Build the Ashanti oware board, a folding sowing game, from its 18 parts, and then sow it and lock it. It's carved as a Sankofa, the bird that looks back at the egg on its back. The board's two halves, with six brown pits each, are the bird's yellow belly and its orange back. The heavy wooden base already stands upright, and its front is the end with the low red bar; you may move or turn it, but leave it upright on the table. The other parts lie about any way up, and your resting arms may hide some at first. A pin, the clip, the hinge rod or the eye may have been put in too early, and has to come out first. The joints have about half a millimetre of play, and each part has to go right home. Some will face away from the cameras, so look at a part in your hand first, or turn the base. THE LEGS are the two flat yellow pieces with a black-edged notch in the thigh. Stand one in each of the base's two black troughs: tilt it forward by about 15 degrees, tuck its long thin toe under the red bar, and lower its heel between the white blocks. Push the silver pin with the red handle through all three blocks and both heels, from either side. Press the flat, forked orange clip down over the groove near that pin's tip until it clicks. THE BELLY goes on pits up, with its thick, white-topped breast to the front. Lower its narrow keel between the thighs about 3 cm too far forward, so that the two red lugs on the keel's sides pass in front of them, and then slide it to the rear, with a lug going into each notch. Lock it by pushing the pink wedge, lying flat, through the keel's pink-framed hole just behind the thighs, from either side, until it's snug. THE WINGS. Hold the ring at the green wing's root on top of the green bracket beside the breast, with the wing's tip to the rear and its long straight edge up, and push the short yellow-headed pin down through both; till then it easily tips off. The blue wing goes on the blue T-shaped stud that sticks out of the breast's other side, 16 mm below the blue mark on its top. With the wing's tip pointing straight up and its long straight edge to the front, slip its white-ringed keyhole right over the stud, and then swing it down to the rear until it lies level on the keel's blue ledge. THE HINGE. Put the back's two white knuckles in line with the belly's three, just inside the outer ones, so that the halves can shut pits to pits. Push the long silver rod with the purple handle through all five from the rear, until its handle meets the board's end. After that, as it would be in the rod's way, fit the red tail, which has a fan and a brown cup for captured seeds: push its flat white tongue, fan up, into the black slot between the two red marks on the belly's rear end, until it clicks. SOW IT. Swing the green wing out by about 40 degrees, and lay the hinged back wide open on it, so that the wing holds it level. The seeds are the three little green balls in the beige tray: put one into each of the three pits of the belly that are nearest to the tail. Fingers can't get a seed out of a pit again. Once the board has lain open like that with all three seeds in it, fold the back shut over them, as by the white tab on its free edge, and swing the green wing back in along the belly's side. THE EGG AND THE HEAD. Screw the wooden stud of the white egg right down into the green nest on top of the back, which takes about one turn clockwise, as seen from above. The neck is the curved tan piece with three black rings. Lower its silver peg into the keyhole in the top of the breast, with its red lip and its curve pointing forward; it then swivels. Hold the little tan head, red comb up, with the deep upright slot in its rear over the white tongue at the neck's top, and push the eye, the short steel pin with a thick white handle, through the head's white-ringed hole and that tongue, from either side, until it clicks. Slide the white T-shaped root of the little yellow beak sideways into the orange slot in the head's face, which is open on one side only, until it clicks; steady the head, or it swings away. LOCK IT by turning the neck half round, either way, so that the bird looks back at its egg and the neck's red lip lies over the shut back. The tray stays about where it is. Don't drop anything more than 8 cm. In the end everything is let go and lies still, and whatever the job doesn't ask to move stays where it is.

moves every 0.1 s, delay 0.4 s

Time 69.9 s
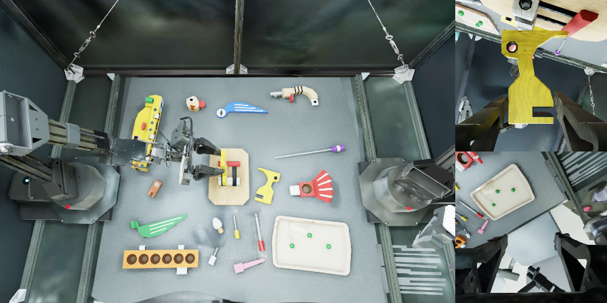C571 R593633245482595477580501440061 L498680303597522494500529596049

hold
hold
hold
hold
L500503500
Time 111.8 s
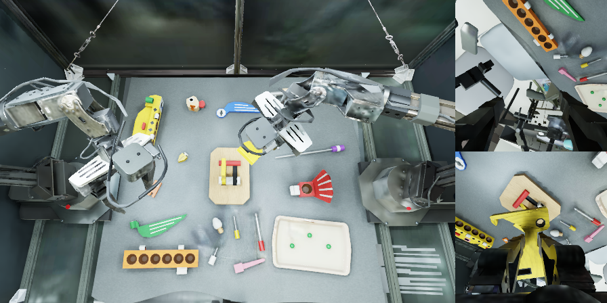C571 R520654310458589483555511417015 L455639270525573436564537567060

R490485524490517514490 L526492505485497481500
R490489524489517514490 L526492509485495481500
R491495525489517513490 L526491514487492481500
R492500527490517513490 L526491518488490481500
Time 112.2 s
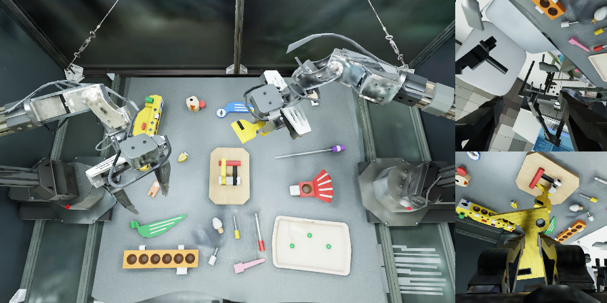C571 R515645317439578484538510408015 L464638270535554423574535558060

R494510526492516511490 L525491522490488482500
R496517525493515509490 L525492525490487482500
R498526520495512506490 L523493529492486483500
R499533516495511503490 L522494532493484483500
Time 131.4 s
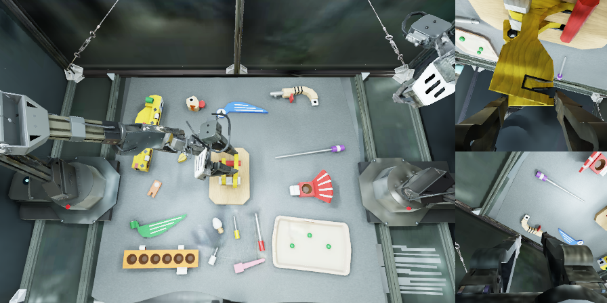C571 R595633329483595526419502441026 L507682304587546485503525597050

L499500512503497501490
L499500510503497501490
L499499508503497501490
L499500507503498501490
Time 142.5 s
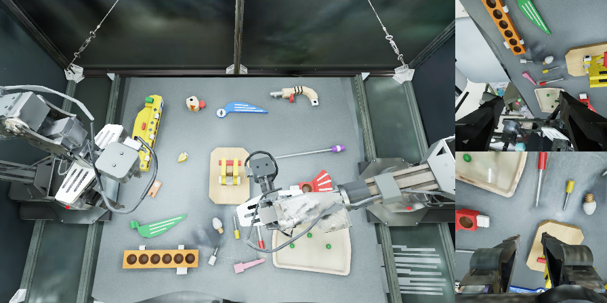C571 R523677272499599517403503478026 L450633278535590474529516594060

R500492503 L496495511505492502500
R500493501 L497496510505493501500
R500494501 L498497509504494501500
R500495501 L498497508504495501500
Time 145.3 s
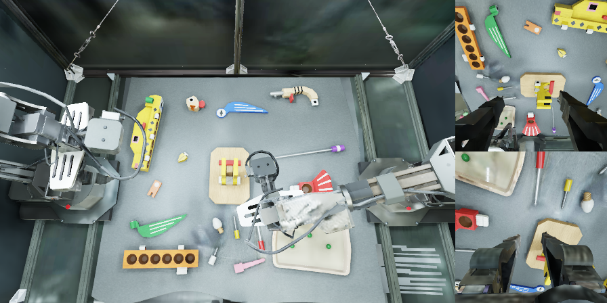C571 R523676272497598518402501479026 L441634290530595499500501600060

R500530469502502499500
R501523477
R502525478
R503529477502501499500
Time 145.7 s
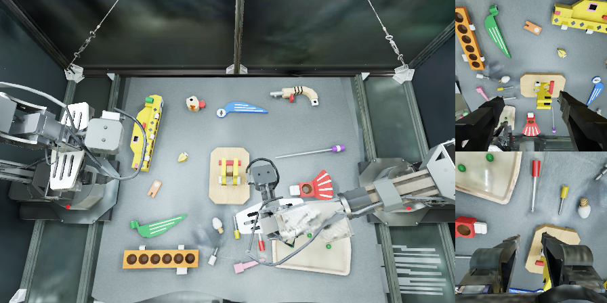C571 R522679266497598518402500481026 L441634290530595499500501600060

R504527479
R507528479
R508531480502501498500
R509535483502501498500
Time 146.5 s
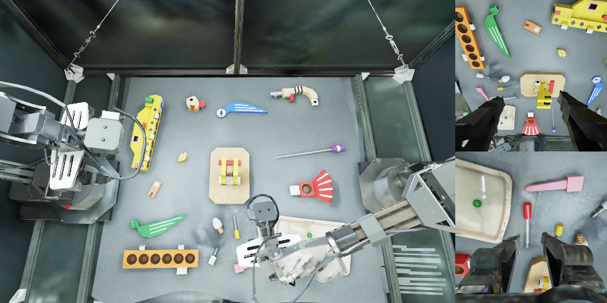C571 R523695248495598520401498485026 L441634290531595499500501600060

R505520505
R506519506
R505519507
R505518507
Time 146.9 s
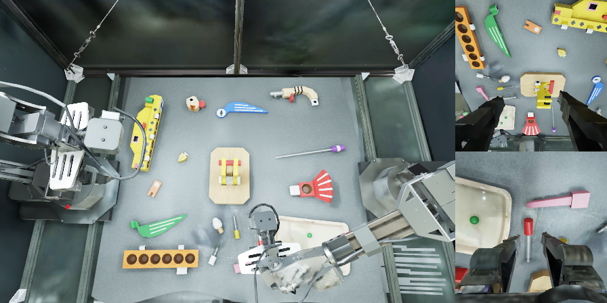C571 R523700247496598521401499484026 L441634290531595499500501600060

R505517507
R505517508
R505515507
R505516508
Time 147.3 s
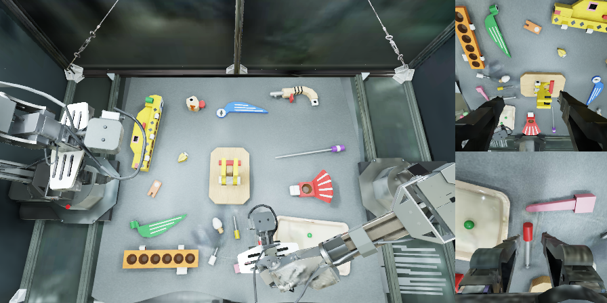C571 R523703247496598521401499484026 L441634290531595499500501600060

R506516508
R506515508
R506512507
R506510507
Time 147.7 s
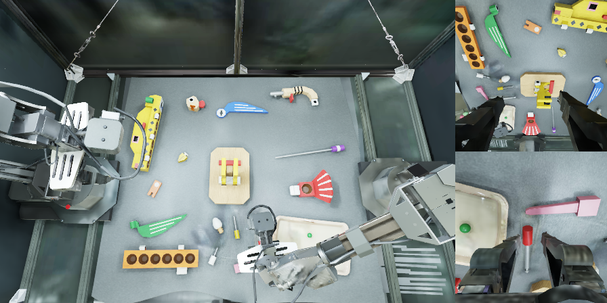C571 R523706247495598521401499484026 L441634290531595499500501600060

R506510507
R506509506
R506509506
R504506505
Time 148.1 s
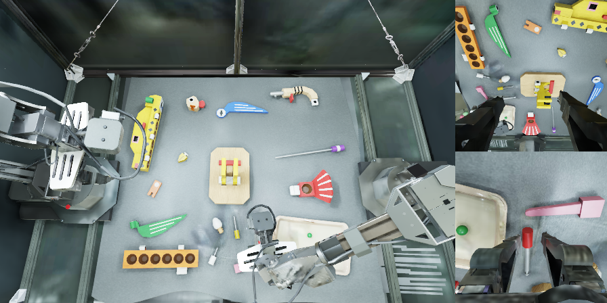C571 R523707247495598521401499484026 L441634290531595499500501600060

R503504503
R501502501
hold
hold
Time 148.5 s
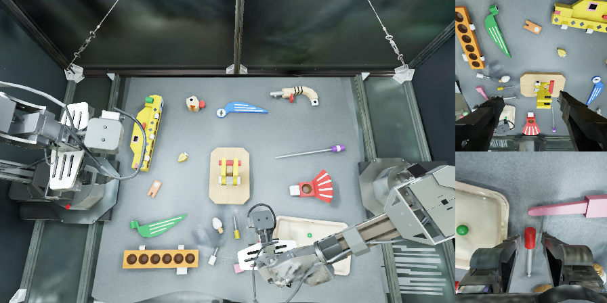C571 R524709249497598522401501484026 L441634290531595499500501600060

hold
hold
R500499500500499501474
R500500500500499500474
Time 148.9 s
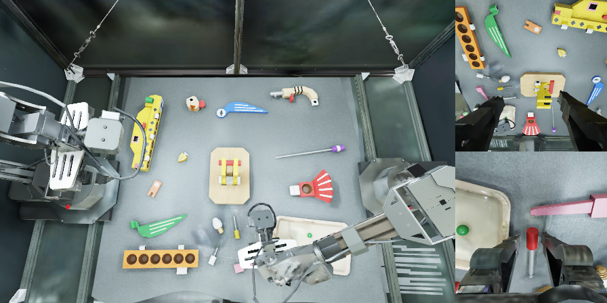C571 R525709249498598522401501485026 L441634290531595499500501600060

R500500500500500500486
R500499500499500500487
R501500500500499500487
R500495500
R500491499
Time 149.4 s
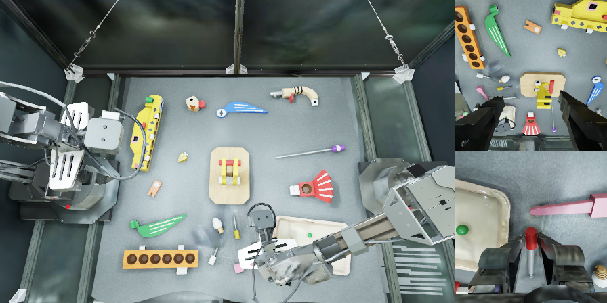C571 R525709249498598522401501484014 L441634290531595499500501600060

R500486500
R498480499
R497477499
R496477498
R495482497
R495487498
R496491498
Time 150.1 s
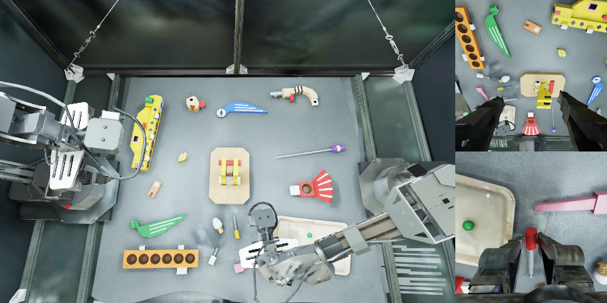C571 R526707250499597523401503484014 L441634290531595499500501600060

R495491498
R495492498
R496492498
R496493498
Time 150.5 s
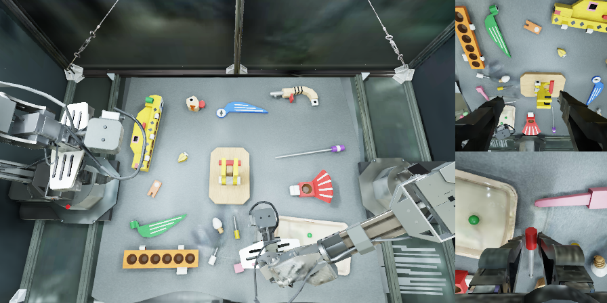C571 R526704250499597523401503484014 L441634290531595499500501600060

R498496499
R499498499
hold
hold
hold
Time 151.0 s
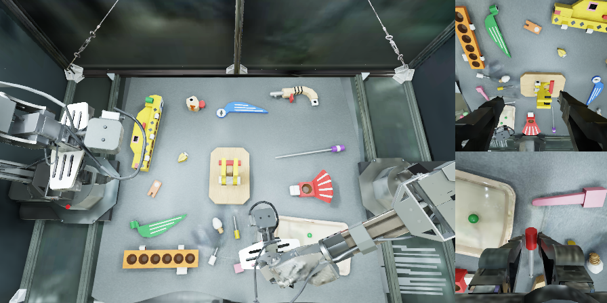C571 R525702249498598522401501484014 L441634290531595499500501600060

hold
L502496502501501501500
L504492503503502501500
R500494502500499500490 L511497505506505502500
R500488505499497499490 L517504506509508504500
R501484510498493499490 L523515507512511505460
R502485514498491498490 L527521508514513505460
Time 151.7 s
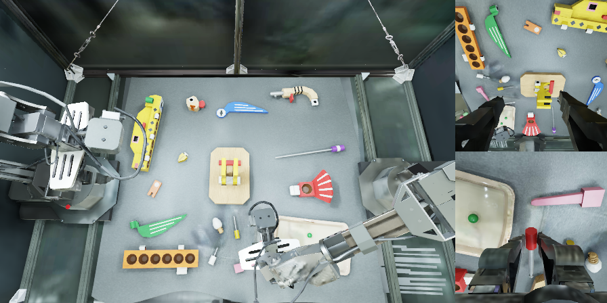C571 R525702249498598522401501484014 L441633290530596500500500600060

R505489519497487498490 L528527508515514506460
R509494522497485496490 L527532508515514507472
R507498516498490497490 L518524505510510505486
R508500518498489498490 L517524505511511505500
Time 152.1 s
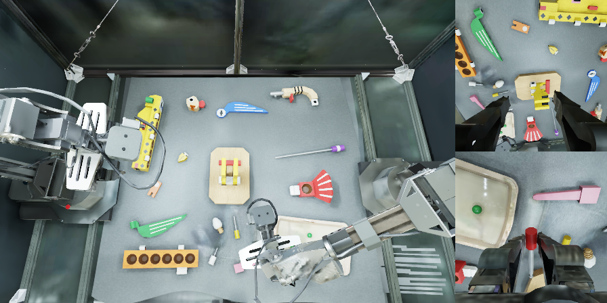C571 R524696251496598520403501476014 L449636293525596509512487598028

R511502520497484498490 L519528504513514505500
R511502525496480498490 L520534504514517506500
R511504528496480498490 L520535503514518507500
R513506527497481499490 L519535503514517507500
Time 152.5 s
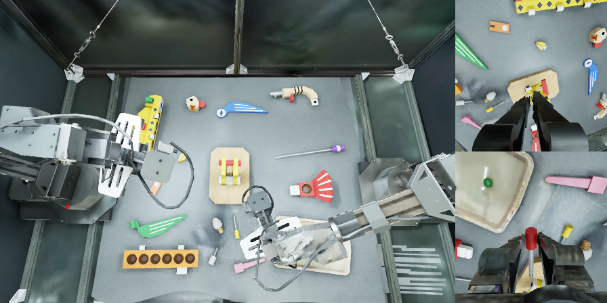C571 R526693258495599515410502457014 L458646295520596521530473592000

R514506525497481500490 L517535502514518507500
R515508524498480500490 L516533501513519506500
R515509524498480501490 L514533501513519507500
R515510524498480501490 L513533500512519507500
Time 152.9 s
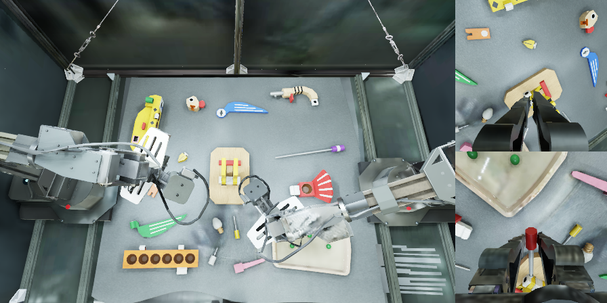C571 R528693267493599510422501437014 L464657296518593531548464580000

R515511524499481502490 L512532499512519507500
R515512523499481502490 L510532498511519507500
R516513522500480502490 L509533498511520507500
R515514521501481503490 L508533497510521507500
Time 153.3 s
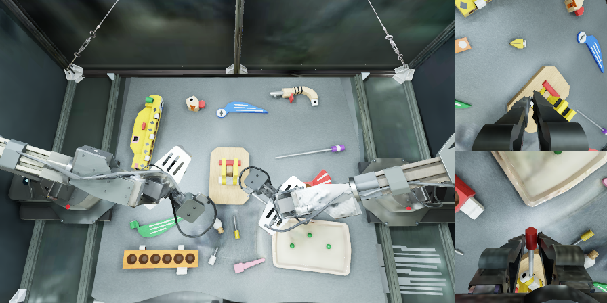C571 R532693275489599505442497418014 L470669296518590541568459561000

R514514521501482503490 L507533496510520508500
R513515520501483503490 L505533495509520508500
R513516518502484503490 L504533495509521508500
R510516516502487502490 L503533496508520508500
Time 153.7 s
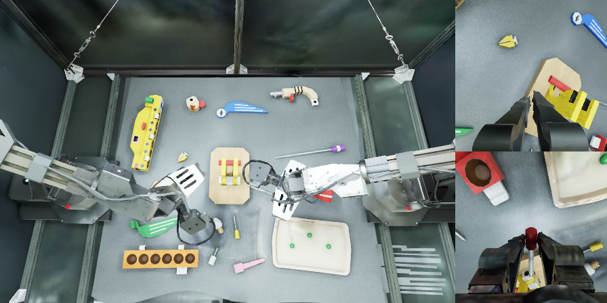C571 R537695284483599502466496406014 L475680295521586547583459538000

R508516513502488502490 L503531496507518508500
R506513507501493500490 L500519498504512505500
R503514506501495500490 L499517498503510504500
R500515504501495500490 L499517499503510504500
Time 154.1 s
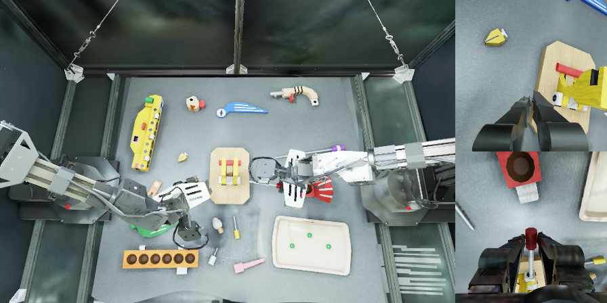C571 R539698291477597501487498401014 L478692293524583550593465512000

R501516504500496499490 L499515499503508504500
R500515502 L499512500502507504500
R499514501 L499510501502506503500
R498513500 L499510502502505503500
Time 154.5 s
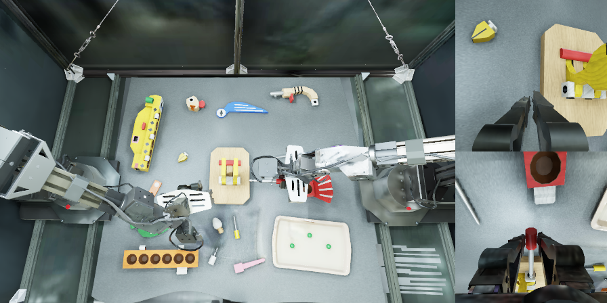C571 R539700294473596501498501400014 L479700292526583550596471498000

R495511499 L499509502502504502500
R497509499 L497505502501503502500
R496508499 L498504502
R495508499 L499504503
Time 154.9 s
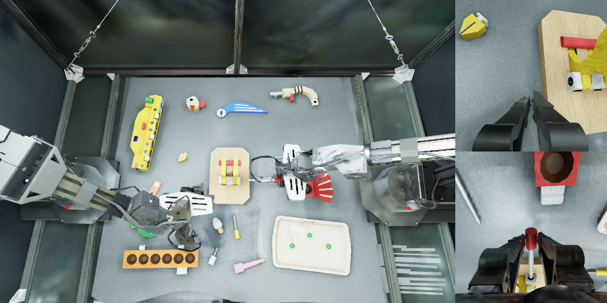C571 R538702295474597501499501400014 L480704292527583549596474491000

R494508499 L500505505501502501500
R495508498 L500504505
R498507499 L499502504
R500508498 L498499504
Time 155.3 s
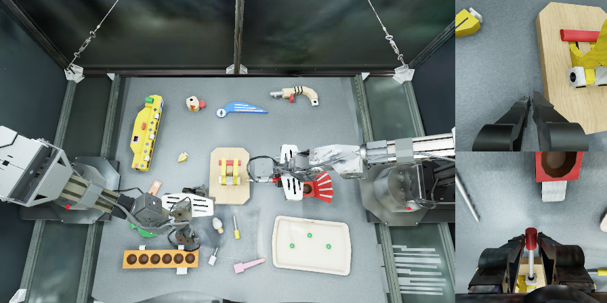C571 R536702296474596501499501400014 L480706291527583549596476488000

R501508498 L498498504
R502508498 L499498504
R501507498 L498498504
R500505498 L498498503
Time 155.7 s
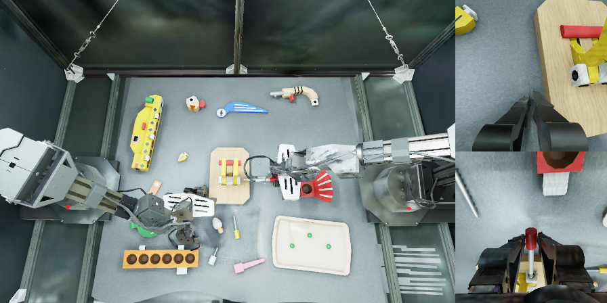C571 R535702296474596501499501400014 L481708292527583549596477486000

R500503499 L498498502
R500502499 L499498501
L500497501
L500498500
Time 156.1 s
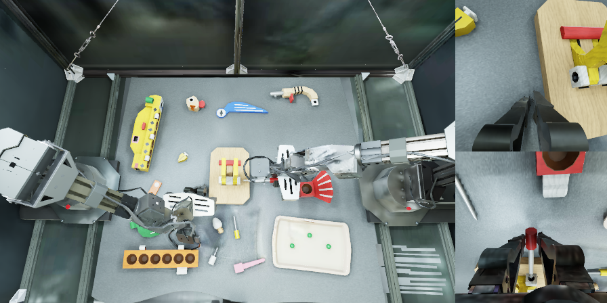C571 R535704296475597500499500400014 L481708292527583549596477486000

hold
hold
hold
R500500499501499500490
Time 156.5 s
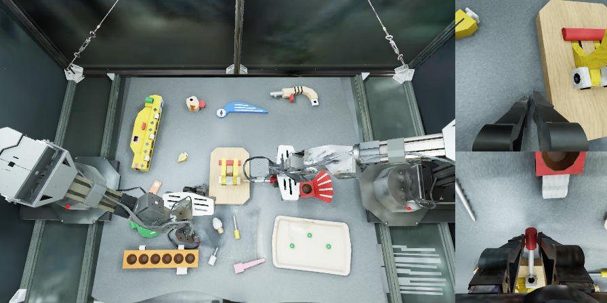C571 R535704296475597500499500400014 L480708292527583549596477486000

hold
hold
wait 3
R496500500 L504500500
R493500500 L507500500
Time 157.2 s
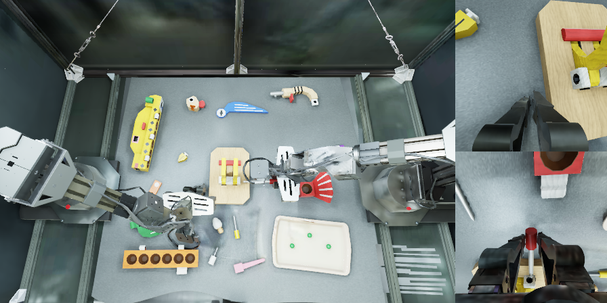C571 R535704295475597501500501400014 L481708292527583549596477486000

R494500500 L509500500
R496500500 L510501499
R497500500 L507502499
R497500500 L504502499
R496500500 L503502499
R495500499499500501490 L502503499
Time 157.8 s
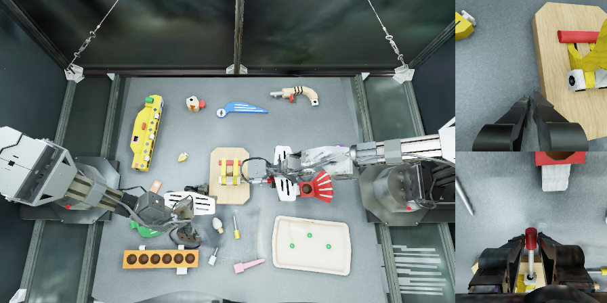C571 R533704295474597501499501400014 L482707293528583549596476486000

R492499499 L503503499
R488498500 L502503499
R486498500 L502502500
R487499500
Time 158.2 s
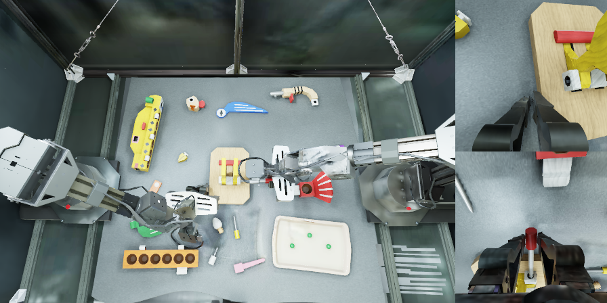C571 R532704296475597501499501400014 L483707293528583549596476486000

R487499499
R487499499
R492499499
R492499499
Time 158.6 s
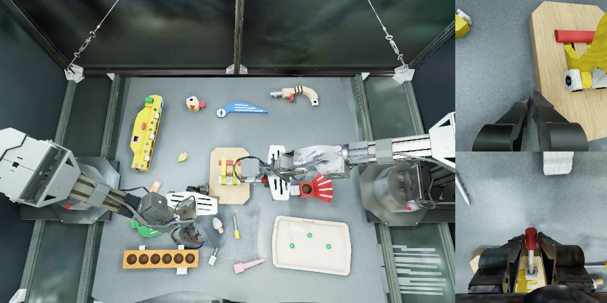C571 R528704296474597500499500400014 L483707293527583549596477487000

R489498499
R488497499
R488498499
R489498499
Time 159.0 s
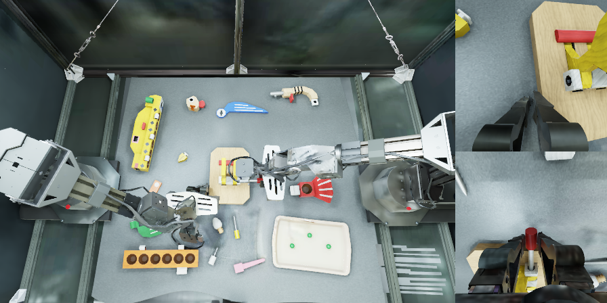C571 R525704296475597500499500400014 L483707293527583549596477487000

R489497500
R493498499
R495497499
R495497499
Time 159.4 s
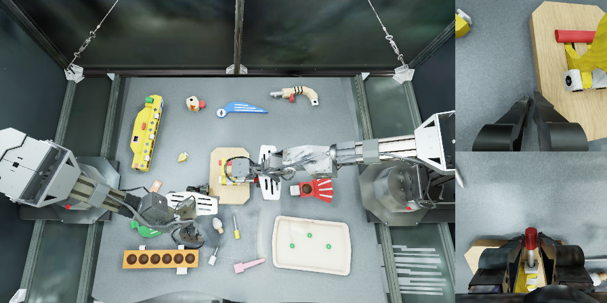C571 R522704296475597500499500400014 L483707293527583549596477487000

R496497499
R497497499
R497497499
R498497500
